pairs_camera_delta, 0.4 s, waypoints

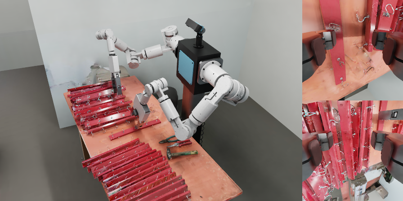R -257 -60 2075, 12 98 17, 33 12 -93, 101. L -112 150 1987, -22 49 84, -37 -84 39, 100. Camera 1298, 0 -83 -56

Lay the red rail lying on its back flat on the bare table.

R: position x=+3 y=+1 z=-1 rotation rx=+0.1 ry=-0.2 rz=-0.2 | L: position x=-5 y=+4 z=-5 rotation rx=+0.1 ry=+0.3 rz=+0.3 grip=+1
